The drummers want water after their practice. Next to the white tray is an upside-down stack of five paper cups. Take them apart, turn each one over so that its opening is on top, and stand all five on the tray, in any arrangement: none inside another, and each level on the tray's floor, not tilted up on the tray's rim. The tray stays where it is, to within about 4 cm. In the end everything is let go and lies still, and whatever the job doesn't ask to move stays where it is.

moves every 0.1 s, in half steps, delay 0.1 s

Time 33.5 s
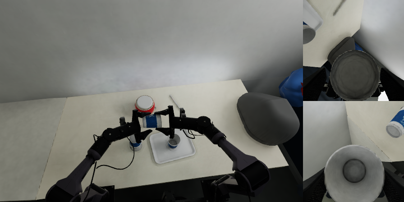C555 R504691349410534527507573432076 L496690347577540550494426567086

R514512505 L447510493500502506500
R521512503498500496500 L429514490503506511500
R531520504503498484500 L434530484512516532500
R537528501506494473500 L448546477518526551500
R545540503513488453500 L459562477526536569500
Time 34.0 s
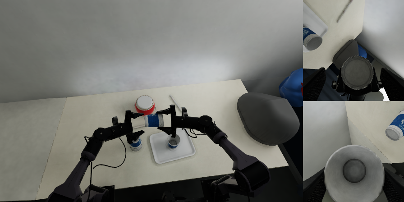C555 R506691350411535528507573432076 L486691346576543549499425566087

R554544508518486441500 L462564482531540579500
R560552514523484429500 L462564485534540585500
R568560518523486424500 L465566485534540585500
R572564522524486419500 L465570488533542586500
R573570523524486417500 L465568491534542585500
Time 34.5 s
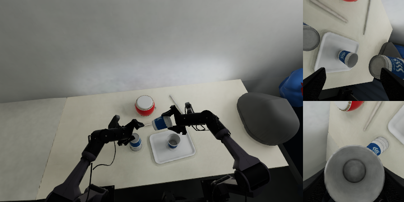C555 R519699352430566527546571446076 L479704341556572541560431540087

R573570523525484415500 L463564494536542586500
R575568527526484414500 L463566496537540584500
R577564528528484412500 L463568496536536583500
R577560531528484412500 L464568498534536582500
R574554531529484416500 L472572502529530566500
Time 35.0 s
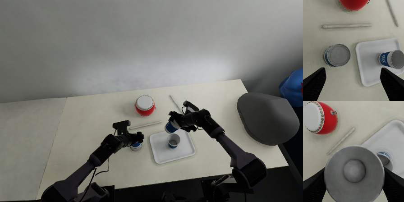C555 R534711356472589535584540465076 L473715337523585547596473502087

R571550531530484419500 L478578504524524551500
R555542525522488436500 L486572504514514529500
R541534518516490452500 L496560504508506512500
R523522510508494473500 L500534503
R512514505505496486500 L503518503
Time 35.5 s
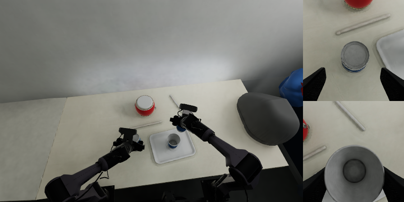C555 R545717361507588548597505477076 L470728337506583555599501487087

R506512503502498491500 L501510501
R503512500501498493500 L500510500
R501510501501498493500 L500510500
R501510501500498494500 L500510500
R501510501500498494500 L500510500
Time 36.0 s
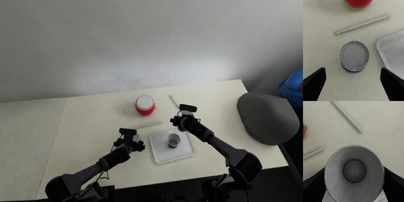C555 R546718361509587549598502478076 L470728337506583556599501488087

R501510501500498494500 L499510501
R501510501 L499510501
R501510501 L499510501
R501510501 L499510501
R501510501 L499510501
R501506501 L497508500
R500504500 L497504500
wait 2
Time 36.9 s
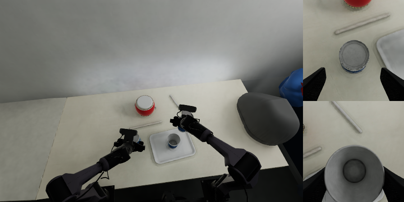C555 R546719361510587549598500479076 L470730337506583556599501487087

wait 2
R501518499 L499506504
R501532499 L500510508
R499566501 L504522517
R495590503504500501500 L504532525
R490604505 L505540531
R490604505 L503542532
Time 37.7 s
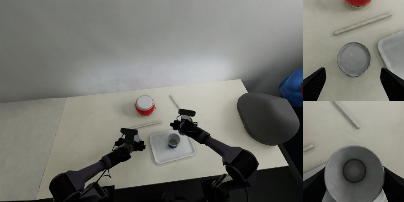C555 R548730360513587548597498478076 L471734340506583556599501487087

R489584506503498505500 L503538530
R489568506503498505500 L504534525
R489542506503498505500 L502524518
R490528505 L502518513
R492512503 L500510508
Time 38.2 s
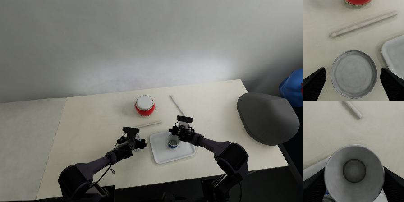C555 R548746360513586549597498478076 L471741345506583556599501486087

R493504502 L499504504
R494500500500498503514 L499502501500500500464
R494500500500498503512 L497500500500500500464
R494500500500498503507 L497500500500500500478
R494500500 L497500500500500500489
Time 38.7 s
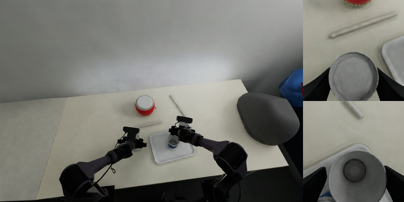C555 R547747361512586550597499478088 L472742346507583556599501486063

R496500499 L497500500500500500489
R494500500 L497500500500500500489
R497492500 L497492500
R497484500 L497484500
R497464500 L497452500
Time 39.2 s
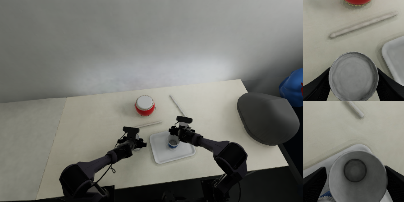C555 R547747361512586550598499478088 L472742346507583556599501486063

R497442500500502506500 L496420502501498501490
R491426498497506516500 L499386501500494497490
R487420491493508523500 L501370499497494495490
R479422484488510537512 L511380494490488478490
R473422479483512549512 L521398492482482463490
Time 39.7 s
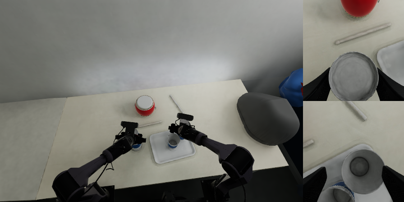C555 R545739360507587548597504478088 L471727347506583556599501488063

R466422478481512558506 L532420491476474443490
R462420477479514562500 L541434494472468432490
R458416475479514565500 L546438493470466425490
R455410476480514568500 L549438496470464422490
R452404473480514571500 L551434497472464421490
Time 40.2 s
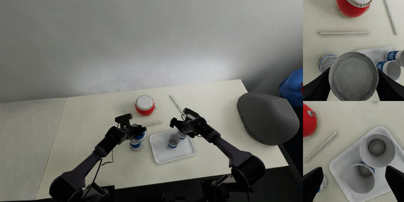C555 R538724355476591535586537464099 L477712346529585545591461514063

R449398473479514575500 L551432497473464419490
R447394472479514578500 L551428500474464421490
R446390473479514580500 L553424504476462419490
R446386473479514580500 L550426504474460418490
R449388470479514580500 L548428503474460418490
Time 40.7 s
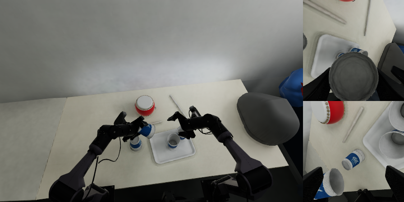C555 R528707349438574526554565446099 L487703346559570541554429545063

R454394470479514578500 L545432503474462421490
R457398473480514573500 L541432505475462424490
R469418480486510557500 L529444504480470442490
R479434484491508543500 L521454500486478455490
R491456492497504524500 L514468496494490473490
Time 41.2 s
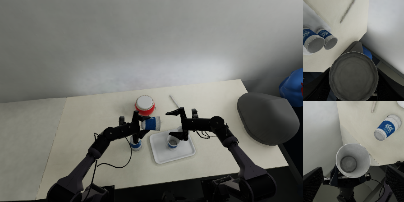C555 R520692345415545526517572433099 L494694347574547548506425566063

R497470495501502514500 L510478495499496486490
R500480497502500507500 L508482494501500493490
R500482497502500507500 L507482493
R500482497502500507500 L507484493
R501482496503500505500 L505484494
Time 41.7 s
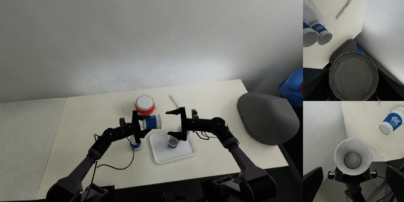C555 R518688345412539527510571431099 L495693348575542550494428569063

R501482496503500505500 L505484494
R501484496503500505500 L505484494
R500484497503500505500 L505484494
R500484497503500505500 L505484494
R501482499503500505500 L504484496
R501482499503500505500 L504488496
R501482499503500505500 L503490497
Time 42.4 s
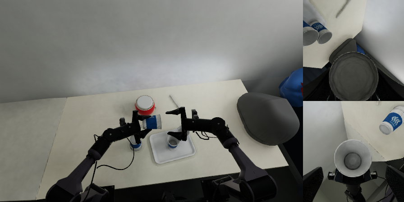C555 R518688345412538527510571431099 L495692347576542550494427569063

R500482497503500505500 L501492499
R500482497503500505500 L501492499
R500484497 L501492499
R501486499 L501492499
R501486499 L503494500
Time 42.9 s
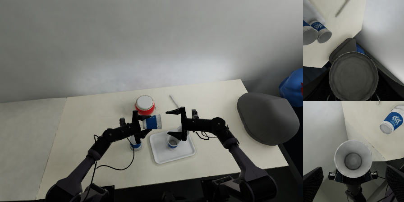C555 R518688345412538527509571431099 L495691347576541550494427568063

R500490497 L503494500
R500492497 L501494501
R500492497 L500494500
R499492499 L500494500
R500492500 L501494501
R500494500 L501494501
R499494499 L501494501
R493496502 L500494500
R486498504 L500494500
R471504509 L501494501
R457512515500502503500 L501496501
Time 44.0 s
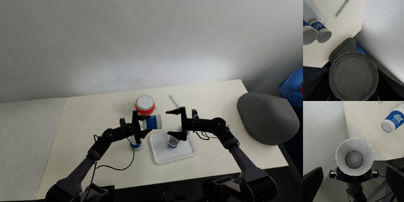C555 R518687344411537527509572431099 L495691347576541550494427568063

R449518524 L501494501
R446520527 L501494501
R449516527 L501494501
R453512525 L501496501
R464506519 L500496500
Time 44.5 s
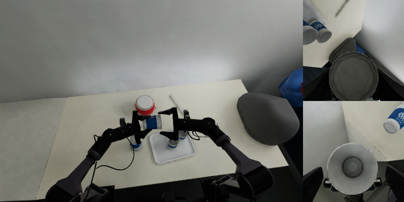C555 R508692347411537527509571431099 L495691347576541550494427568063

R473502516 L501494501
R484498512 L501496501
R491496510 L500496500
R495496509501502501472 L500494500
R495496509501502501472 L501496501
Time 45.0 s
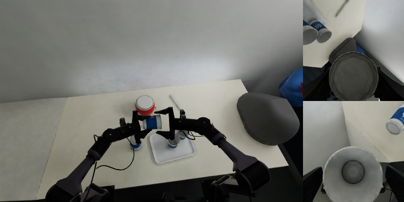C555 R504693348411536527508572431093 L495691347576541550494427568063

R496496507501502501485 L501496501
R497498506501502501495 L501496501
R496498504501502501495 L500496500
R496498504501502501495 L500496500
R496498504500502500505 L500496500501502499525
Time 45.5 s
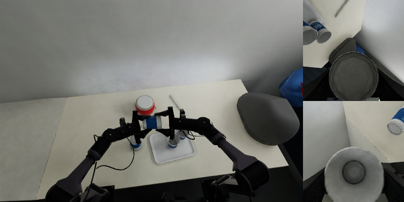C555 R504692348411536528508572431076 L495691347576541551494427568063

R497498506 L500496500499502499525
R502498504 L489498498499502499517
R504498504 L479500497
R513498504 L456502495502502504500
R523498502501498499500 L440508489503504508500
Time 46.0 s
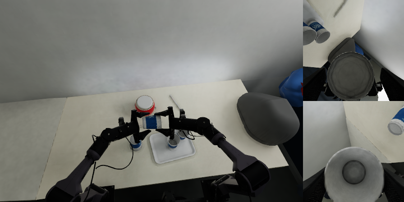C555 R504692349411536528507572431076 L493690347576540551493426567087

R537506498511490491500 L441528482507514525500
R543514491520480480500 L449546479512524540500
R551528482536468465500 L462564477520532558500
R558536477547458454500 L466572478525538571500
R564538477555452447500 L469574480530540578500
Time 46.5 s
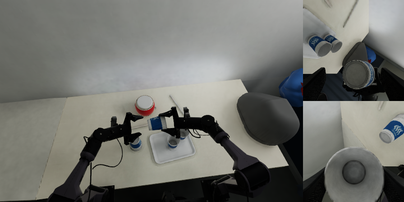C555 R512696349413543524522578441076 L483696344572552546518422560087

R567538477558450444500 L469574483530540581500
R568538478558450444500 L471576485530540581500
R570540479558452444500 L470576489530540581500
R571540481558452444500 L468574493531538579500
R571540483558452444500 L467578492528538579500
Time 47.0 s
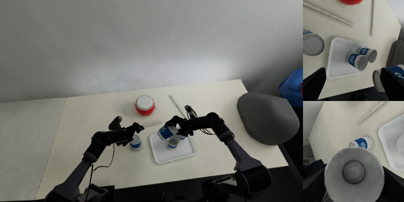C555 R525704345426565516564576486076 L478708340550576542571436530087

R573540485556452443500 L467578492527534578500
R573544485555452442500 L468576493528534576500
R573546482555452442500 L469574496528532574500
R571546483558452442500 L470572497528532571500
R567542491557454446500 L477576501523524555500
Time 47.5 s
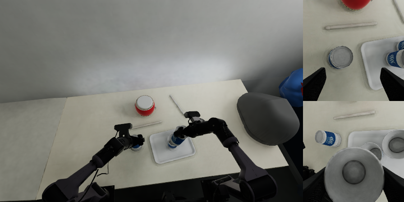C555 R538712342446581521583548530076 L473720338522585548597474501087

R566538495555456447500 L483580504518518540500
R551528500545466459500 L492568503510510522500
R537518501534474468500 L496556502505506510500
R520506505520486483500 L499534501
R512500505512494492500 L499520499
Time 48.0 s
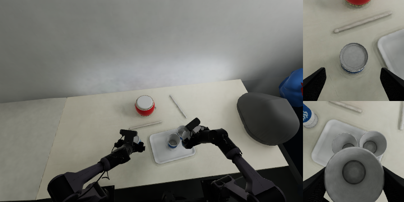C555 R549719339465587535577506563076 L470733338507583556599500487087

R506498505508498497500 L497512500
R503498505507500498500 L496512499
R503498505507500498500 L496512499
R503498505 L496512499
R503498505 L496512499
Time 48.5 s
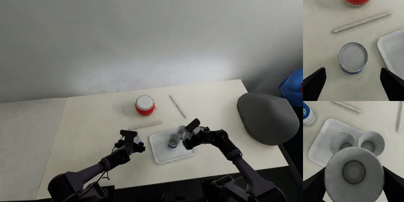C555 R550719339465586536576503565076 L470734338508582556599500487087

R503498505 L496512499
R504498504 L496510499
R504498504 L499506499
R503498503
R502498504
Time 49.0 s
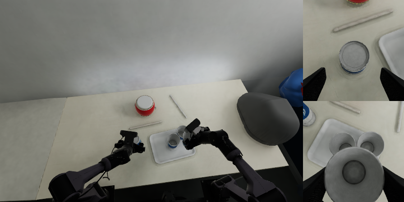C555 R550719339466586537576503565076 L470735338507583556599501487087

R502498504
R502498504
hold
hold
hold
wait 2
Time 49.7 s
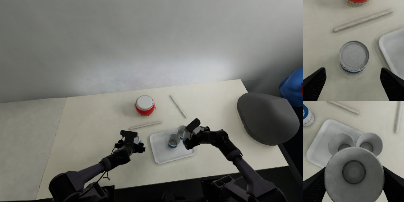C555 R550719340466586538576501565076 L470735338507583556599501487087

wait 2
R501516499 L499504504
R504530498500500503500 L500510508
R506564500 L501522517
R503590500503498505500 L503532524
R503604503503500505500 L502538531
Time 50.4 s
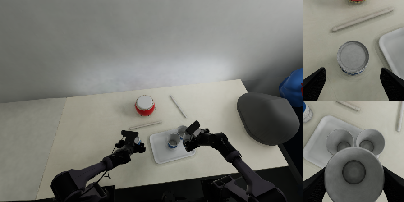C555 R551725339466585539575500566076 L471738339507583556599502486087

R500608506 L502540534
R502590507 L502538531
R502574510 L502534528
R502550507 L501524520
R503534505 L499516516
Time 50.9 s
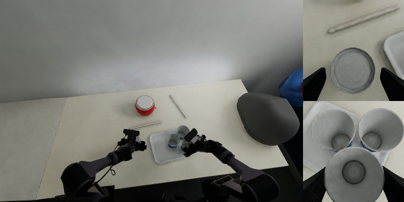C555 R551744339463584540574501567076 L471746344507583556599502486087

R503518505 L498506509
R503512503 L496502507
R504508501497504500514 L496500504500498500464
R503508500497504500512 L496498504500498500464
R503508500496504499507 L496498504500498500478
